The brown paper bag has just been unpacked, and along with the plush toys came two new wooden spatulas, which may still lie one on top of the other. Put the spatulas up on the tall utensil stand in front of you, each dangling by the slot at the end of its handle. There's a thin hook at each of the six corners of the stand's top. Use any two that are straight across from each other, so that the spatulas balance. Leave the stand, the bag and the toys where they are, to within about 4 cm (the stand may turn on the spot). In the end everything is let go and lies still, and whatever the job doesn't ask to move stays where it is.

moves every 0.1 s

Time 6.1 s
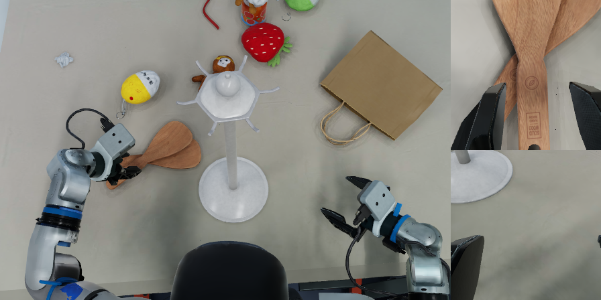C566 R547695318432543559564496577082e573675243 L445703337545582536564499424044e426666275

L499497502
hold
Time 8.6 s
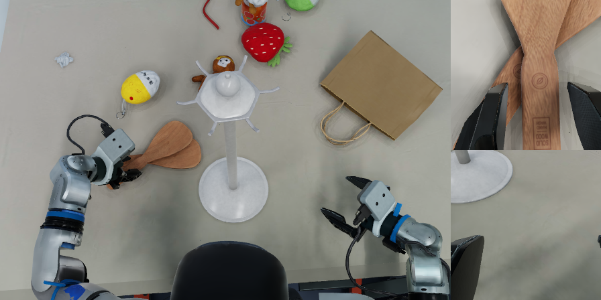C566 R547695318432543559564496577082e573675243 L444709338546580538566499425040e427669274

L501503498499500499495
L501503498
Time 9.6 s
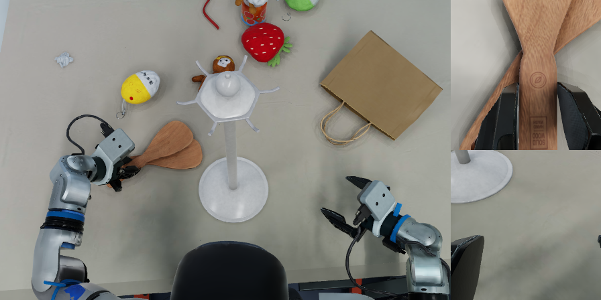C566 R547695318432543559564496577082e573675243 L444709338546580539566499425026e427669274

L501500498499500500475
L500500498499500500475
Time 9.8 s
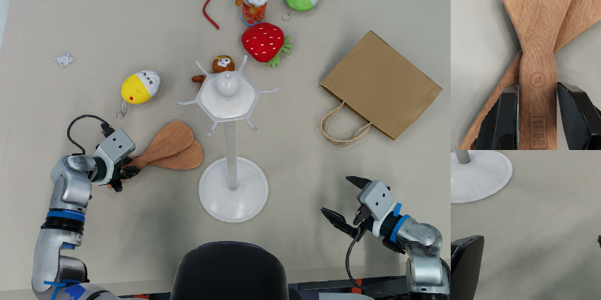C566 R547695318432543559564496577082e573675243 L444709338546580538566498425026e427669274

L499479494500500500475
L499458491
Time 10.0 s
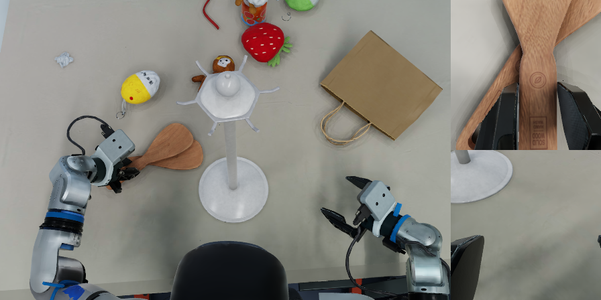C566 R547695318432543559564496577082e573675243 L444707336545581536566497425026e426668274

L499461495
L502475501
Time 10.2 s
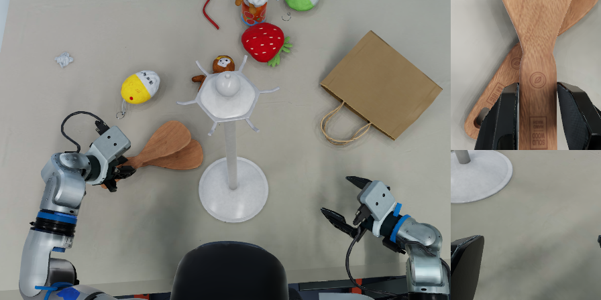C566 R547695318432543559564496577082e573675243 L444701335546581536566497425026e425665273

L502490503
L499491504
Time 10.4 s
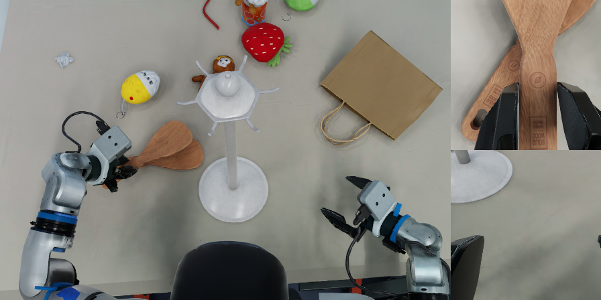C566 R547695318432543559564496577082e573675243 L444701334546581536566496425026e425665273

L498492504
L499492504
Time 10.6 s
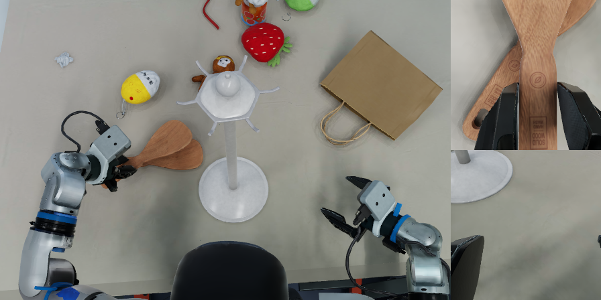C566 R547695318432543559564496577082e573675243 L444700335546581536566497425026e425665273

L499493503
L500495502
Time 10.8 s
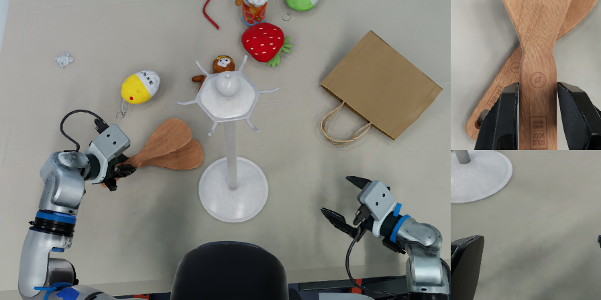C566 R547695318432543559564496577082e573675243 L444699335546580537566497425026e425664273

L499497502
hold
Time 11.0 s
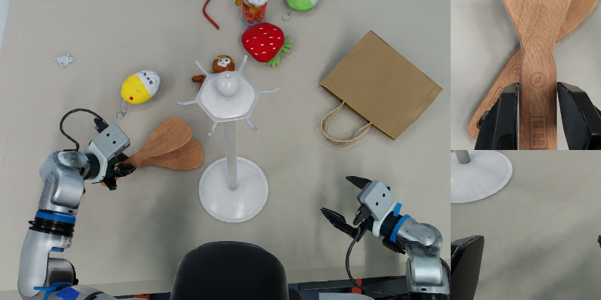C566 R547695318432543559564496577082e573675243 L444699335546580538565498424026e425664273

hold
hold
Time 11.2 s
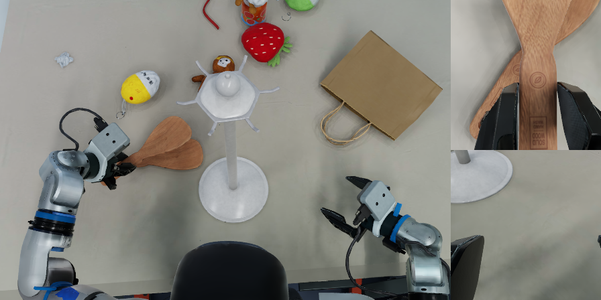C566 R547695318432543559564496577082e573675243 L444699336546580538566498425026e424664272

hold
L503501485500505499490
L505501471500510498490
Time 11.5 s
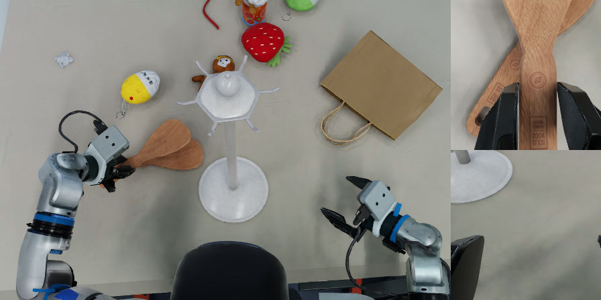C566 R547695318432543559564496577082e573675243 L444700332547581536564497423026e423664270

L510497462502514497490
L514492462504516496490
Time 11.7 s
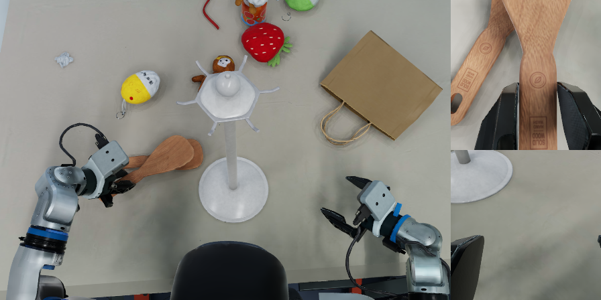C566 R547695318432543559564496577082e573675243 L445701325551580532558496418026e421664264

L514491463504516496490
L516491464504516496490
